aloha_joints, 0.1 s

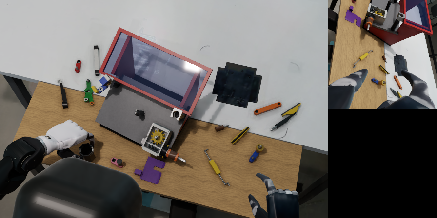R joints 7 -82 22 -46 4 18 -35, 324 -267 224, 54 62 -58, 73 0 68, 53, tips 3 83 170, 1 151 182, -12 97 120, -32 101 120, -51 103 119. L joints -10 39 -6 -39 41 17 -63, 326 202 61, -10 -27 -96, 94 -34 0, 38, tips -14 105 157, -14 164 162, 5 116 106, 20 117 104, 41 119 105. Camera -16 -147 1315, 39 13 -91, 31 -95 0
[-0.180, 0.680, -0.112, -0.681, 0.717, 0.300, -1.099, 0.42, -0.014, 0.105, 0.157, -0.014, 0.164, 0.162, 0.005, 0.116, 0.106, 0.020, 0.117, 0.104, 0.041, 0.119, 0.105, 0.127, -1.433, 0.391, -0.798, 0.068, 0.319, -0.604, 0.59, 0.003, 0.083, 0.170, 0.001, 0.151, 0.182, -0.012, 0.097, 0.120, -0.032, 0.101, 0.120, -0.051, 0.103, 0.119]

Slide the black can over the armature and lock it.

[-0.178, 0.636, -0.082, -0.670, 0.607, 0.238, -1.007, 0.00, -0.014, 0.105, 0.157, -0.014, 0.164, 0.162, 0.005, 0.116, 0.106, 0.020, 0.117, 0.104, 0.041, 0.119, 0.105, -0.048, -1.359, 0.425, -0.747, 0.104, 0.213, -0.478, 0.65, 0.003, 0.083, 0.170, 0.001, 0.150, 0.182, -0.012, 0.097, 0.120, -0.032, 0.101, 0.120, -0.051, 0.103, 0.119]
